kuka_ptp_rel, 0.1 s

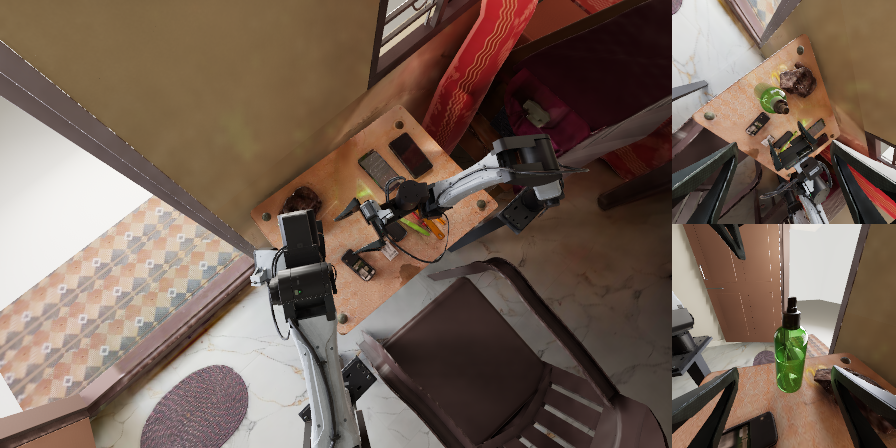R joints 55 127 65 58 -21 -1, 283 107 142, 24 97 -6, 97 -24 0, 98. L joints -31 91 105 -83 0 -86, 288 224 287, 31 -19 -93, 75 -55 36, 98. Camera 161 262 958, 19 -18 -96, -67 -74 0

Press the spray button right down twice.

R: GRIP(98.2)
L: PTP_REL {A1 0.09, A2 -0.05, A3 -0.14, A4 0.16, A5 0.05, A6 0.18}
L: GRIP(98.2)
